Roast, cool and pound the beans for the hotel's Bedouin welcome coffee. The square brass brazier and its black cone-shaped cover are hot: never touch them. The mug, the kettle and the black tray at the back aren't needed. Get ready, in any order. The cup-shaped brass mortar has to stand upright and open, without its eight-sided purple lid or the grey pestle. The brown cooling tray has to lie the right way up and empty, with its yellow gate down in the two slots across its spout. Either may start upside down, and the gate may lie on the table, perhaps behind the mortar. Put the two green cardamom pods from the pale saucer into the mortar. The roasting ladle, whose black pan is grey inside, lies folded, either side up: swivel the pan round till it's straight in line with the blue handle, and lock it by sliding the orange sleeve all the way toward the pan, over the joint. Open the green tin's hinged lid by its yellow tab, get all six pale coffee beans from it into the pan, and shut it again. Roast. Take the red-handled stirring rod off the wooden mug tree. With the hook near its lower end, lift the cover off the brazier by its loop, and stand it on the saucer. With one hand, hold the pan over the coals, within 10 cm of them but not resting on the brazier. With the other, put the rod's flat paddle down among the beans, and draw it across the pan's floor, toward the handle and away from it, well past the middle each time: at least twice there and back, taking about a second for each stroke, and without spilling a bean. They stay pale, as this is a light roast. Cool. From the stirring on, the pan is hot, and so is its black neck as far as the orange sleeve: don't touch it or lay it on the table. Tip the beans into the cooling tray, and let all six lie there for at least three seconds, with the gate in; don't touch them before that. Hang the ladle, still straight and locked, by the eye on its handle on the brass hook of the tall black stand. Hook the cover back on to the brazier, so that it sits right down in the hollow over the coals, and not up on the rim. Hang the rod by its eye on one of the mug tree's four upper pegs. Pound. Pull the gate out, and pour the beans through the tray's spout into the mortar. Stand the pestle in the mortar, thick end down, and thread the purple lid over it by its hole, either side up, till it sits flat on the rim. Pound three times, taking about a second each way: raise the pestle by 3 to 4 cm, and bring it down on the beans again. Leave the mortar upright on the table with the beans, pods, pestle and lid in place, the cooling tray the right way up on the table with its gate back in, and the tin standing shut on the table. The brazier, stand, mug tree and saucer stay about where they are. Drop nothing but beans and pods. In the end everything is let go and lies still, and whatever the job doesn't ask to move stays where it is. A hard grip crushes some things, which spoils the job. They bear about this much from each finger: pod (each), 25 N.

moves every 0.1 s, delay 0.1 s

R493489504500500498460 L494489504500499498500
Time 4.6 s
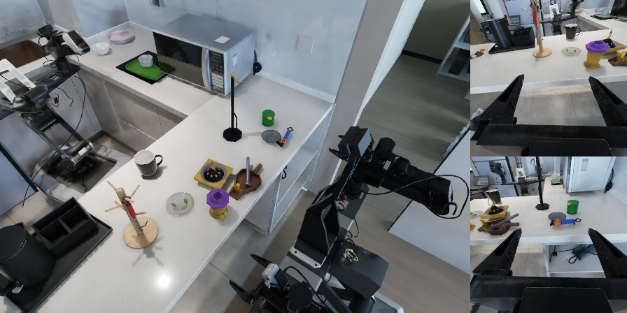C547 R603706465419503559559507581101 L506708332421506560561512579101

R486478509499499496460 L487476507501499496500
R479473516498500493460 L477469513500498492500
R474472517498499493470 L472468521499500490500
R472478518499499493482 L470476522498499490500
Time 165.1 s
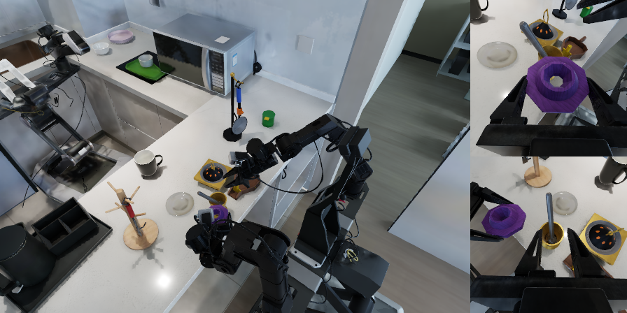C547 R490704409418556488486501599037 L486712382503532595597476505085

L482469519505500496490
L478482522503500496490
L473494524501500497490
L470500524500500497490
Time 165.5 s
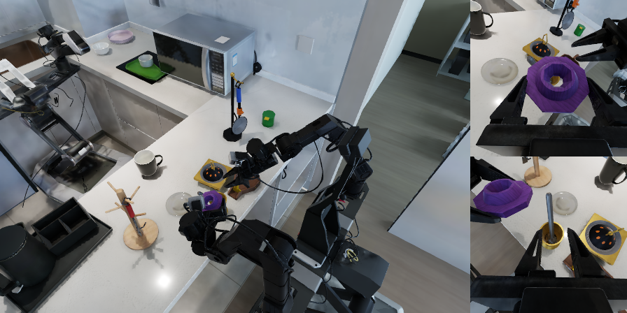C547 R490704409418556488486501599037 L478702389504526596596471504085

L469503524500500496490
L469504524500499497490
L472507524500499497490
L475509523
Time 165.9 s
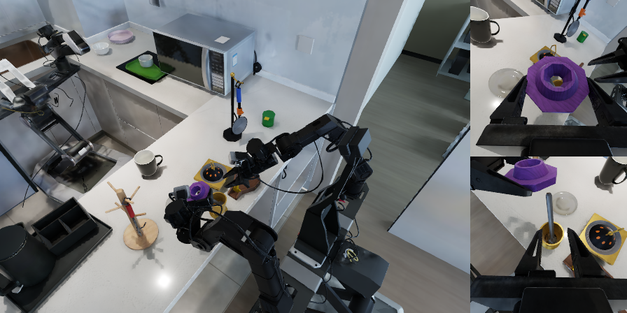C547 R490704409418556488486501599037 L467702398504525597594467504085

L489514515
L501518509
L508519504
L509517503
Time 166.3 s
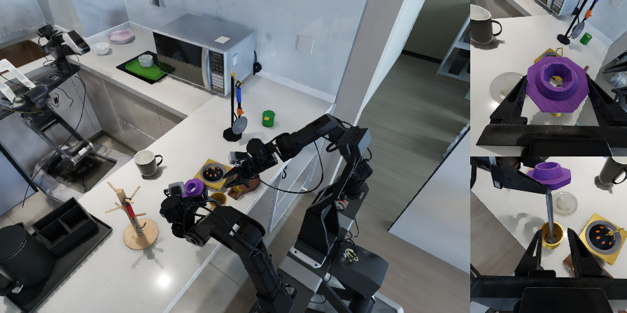C547 R490704409418556488486501599037 L465706403505525597594467504085

L508516502
L508515503
L508515503
L508515502
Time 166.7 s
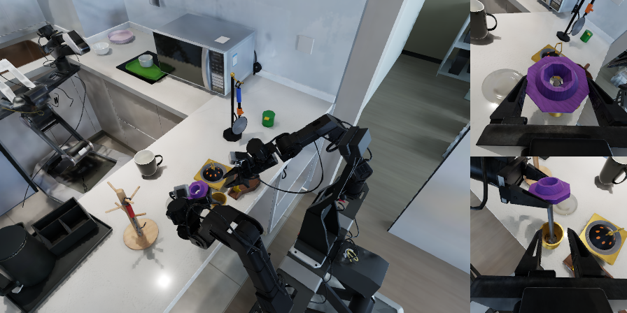C547 R490704409418556488486501599037 L468711404505525597594467504085

L509514502500500500490
L510512503499500502490
L513505503497500507490
L516498504496500511490
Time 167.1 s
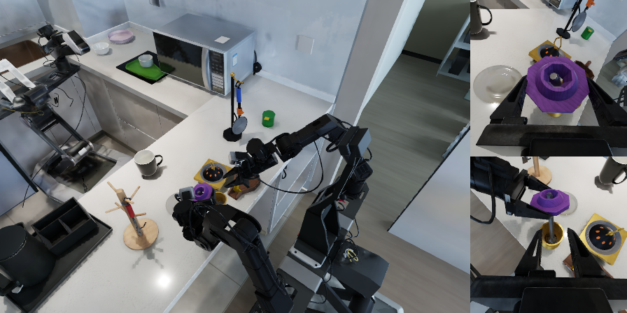C547 R490704409418556488486501599037 L472716405503527596595471505085

L518492504497501512490
L519490504497501513490
L519494504497500513490
L521497505497501512490
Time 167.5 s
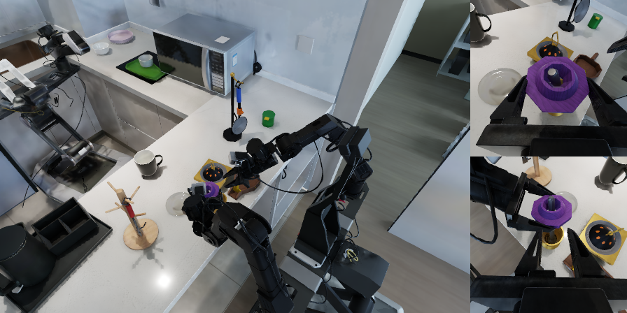C547 R490704409418556488486501599037 L478714407498533594599488507085

L520503504497501510490
L518508504497500508490
L512516502498500505490
L506520501
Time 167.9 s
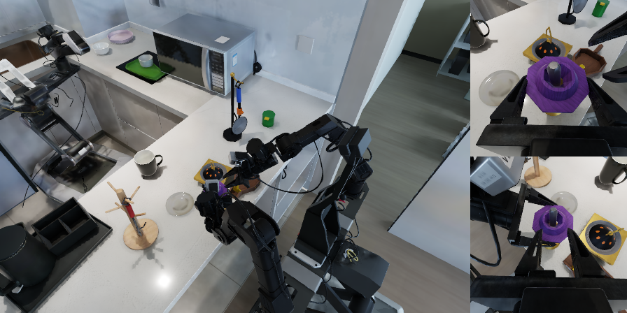C547 R490704409418556488486501599037 L485716409495535594600500506085

L500518499
L500518498
L499515499
L499514499
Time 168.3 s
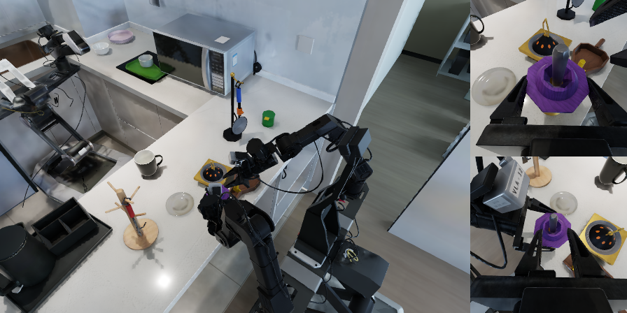C547 R490704409418556488486501599037 L485721409495535594600500506085

L499514499
L499512499
L499509499
L499509499
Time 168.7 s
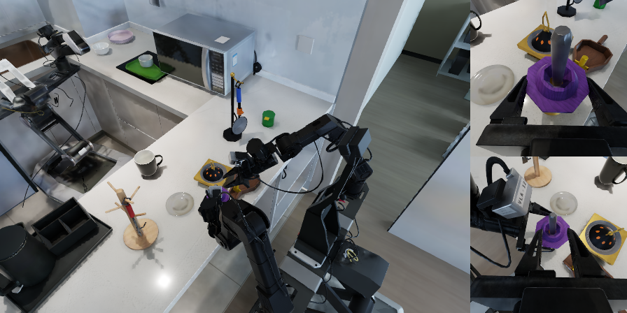C547 R490704409418556488486501599037 L485725409495536593600500506085

L499510499
L499510499
L499507499
L499504499
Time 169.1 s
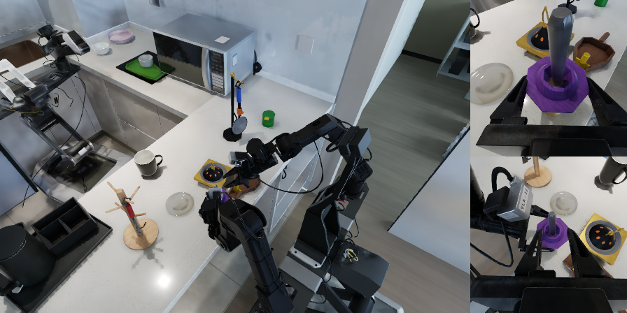C547 R490704409418556488486501599037 L485727409495535594600500506085

L499504499
L499504499
L499504498
L499503499
L499503499
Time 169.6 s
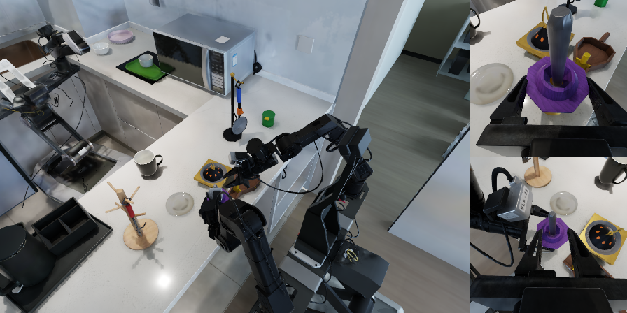C547 R490704409418556488486501599037 L485727409495535594600500506085

L500503499
L500503499
L500503499
L500503499
L500502499
L500502499
R507501500500499501521 L500502499500500499516
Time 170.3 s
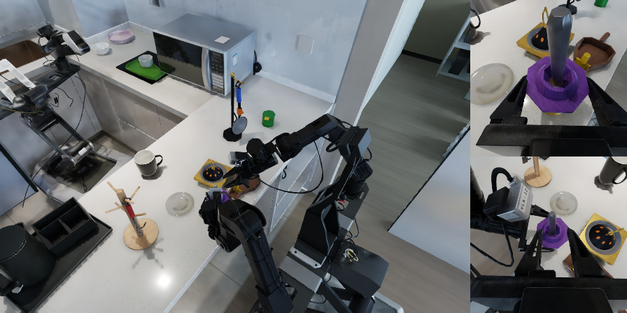C547 R490704409418556488486501599037 L485727409495535594600500506085

R514501499500498502521 L500502500500500499516
R512500499500498501512 L501502500499500499514
R505499499 L500495501
L500493501
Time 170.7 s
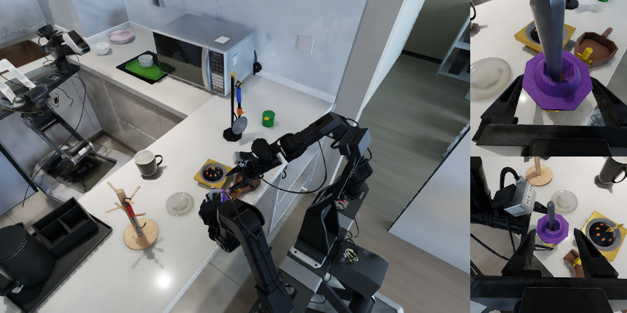C547 R494704409417554487485501599057 L485730408495538592600498506099

L500494501
L500491491
L500487479
L500486474
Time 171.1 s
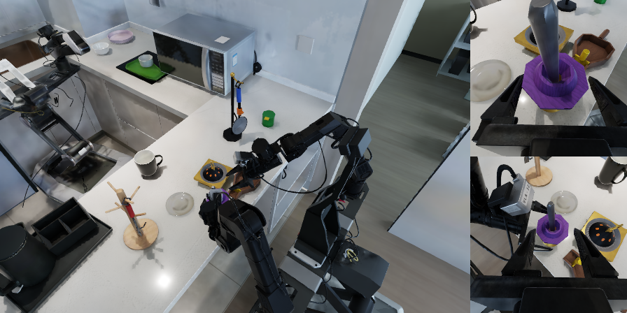C547 R494704409417554487485500599057 L486727405496536593600499505099

L500488476
L501491481
L500494487
L500495490
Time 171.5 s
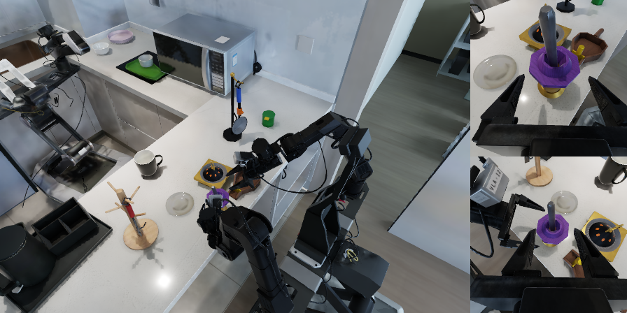C547 R494704409417554487484500599057 L486724398495536593600499506099

L501496490
L501496490
L500497491
L500497492
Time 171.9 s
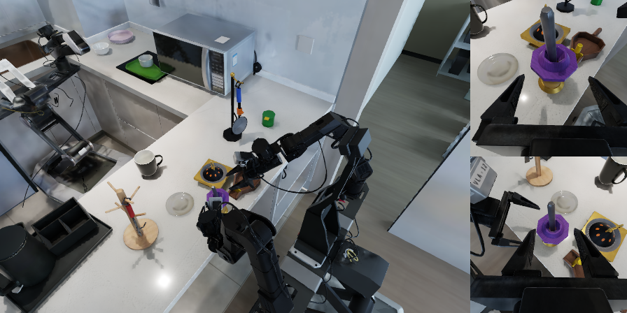C547 R494704409417554487484500599057 L486722395495536593600499505099

L500497492
L500497492
L500498495
L500499497
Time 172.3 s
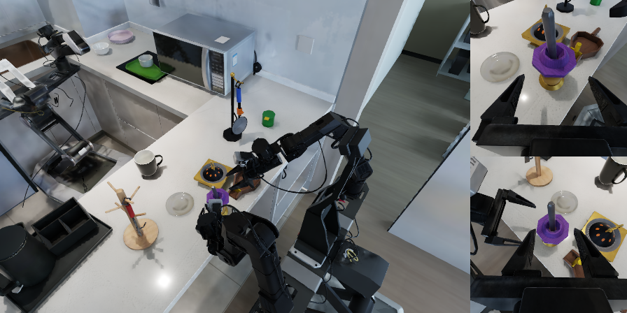C547 R494704409417554487484500599057 L486722393495536593600500506099

hold
hold
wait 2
R495503498503500497500
R489507496506500494500
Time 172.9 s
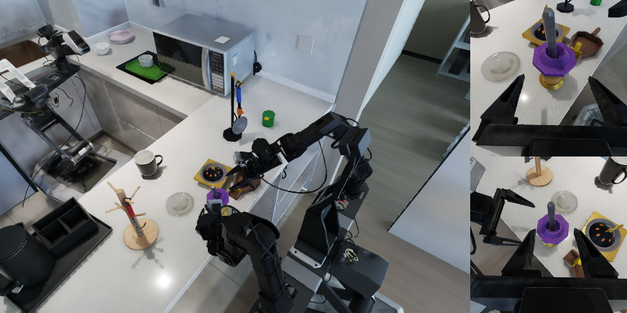C547 R494704409418556487484499599057 L486721392495536593600499506099

R482509493508500491500
R479510492509500489500
R477510494506500493500
R477511497504501496500
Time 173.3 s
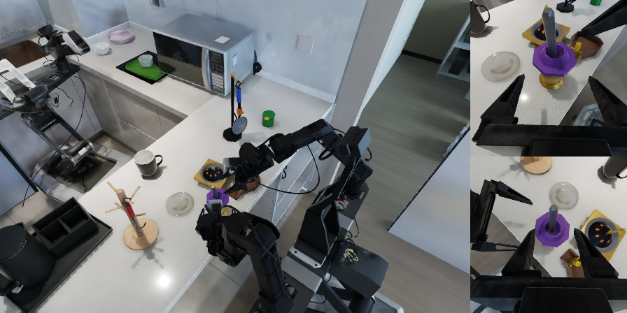C547 R487708406426566493483491598057 L486721392495536593600499506099

R480513498
R484513498
R489508499500500501500
R492506500
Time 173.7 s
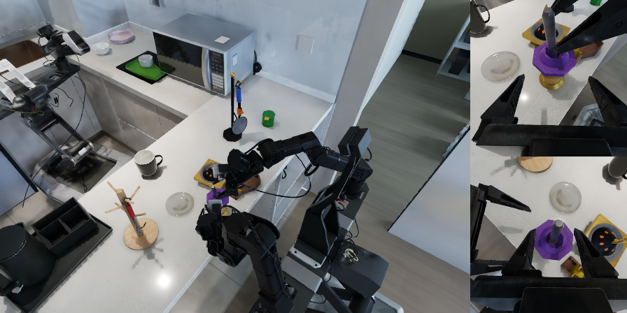C547 R481714405427568494483490598057 L486721392495536593600499506099

R493504501
R495502502
R497502502
R499501502
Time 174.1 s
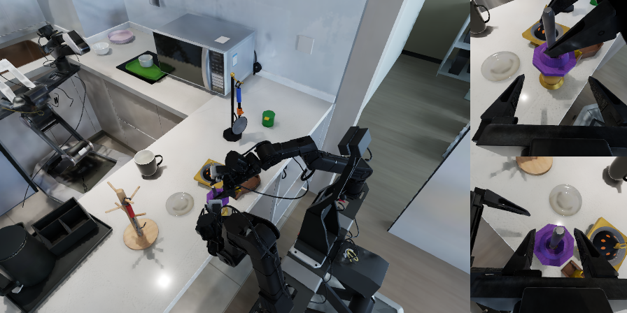C547 R479714405426567495483490598057 L486721392495536593600499506099

R500499502500500500460
R500499502500500500460
R500500501500500500460
R500500500500500500475
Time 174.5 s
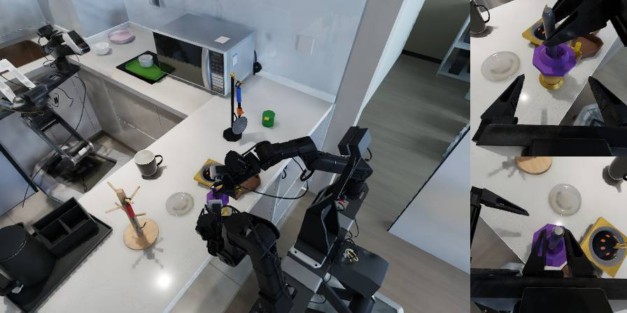C547 R479714406426567495484490598015 L486721392495536593600499506099

R500501500500500500486
R500501500500500500486
R500501500500500500486
hold
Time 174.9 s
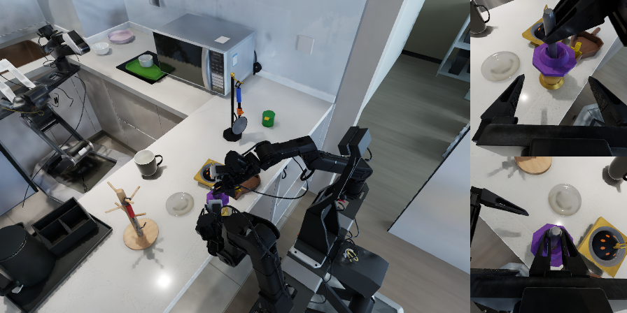C547 R479714406426567495484490598015 L486721392495536593600499506099

hold
R502498501497500503490
R503496502495500506490
R507498505493500507490
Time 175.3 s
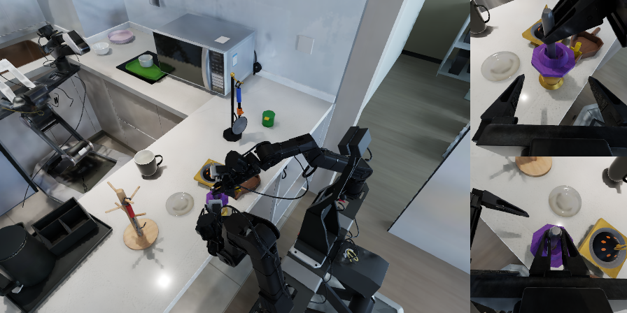C547 R479714406424564493483491598015 L486721392495536593600499506099

R507498504493501507490
R507498504493500507490
R506498503493500507490
R505499502496500504490
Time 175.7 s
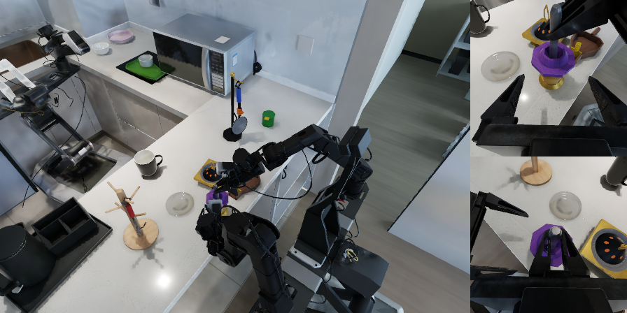C547 R481714408418555487484499599015 L486721392495536593600499506099

R503499500
hold
hold
hold
